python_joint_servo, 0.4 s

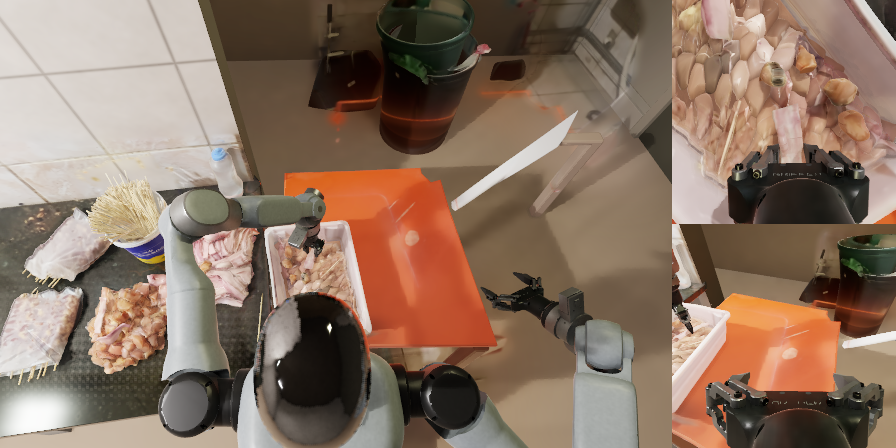R joints -143 47 111 121 55 -32 -50, 298 -459 237, 74 33 -59, 38 -92 -3, 102. L joints 146 79 -73 -78 25 -43 30, 507 42 -9, 1 0 -100, 46 89 0, 31. Camera -91 -23 1201, 51 -1 -86, -3 -100 0
right.servo_j([-2.498, 0.825, 1.929, 2.109, 0.954, -0.562, -0.867])
right.gripper.move(0.102)
left.servo_j([2.551, 1.378, -1.274, -1.360, 0.432, -0.747, 0.531])
left.gripper.move(0.031)

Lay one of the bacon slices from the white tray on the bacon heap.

left.servo_j([2.546, 1.377, -1.275, -1.368, 0.427, -0.746, 0.536])
left.gripper.move(0.024)
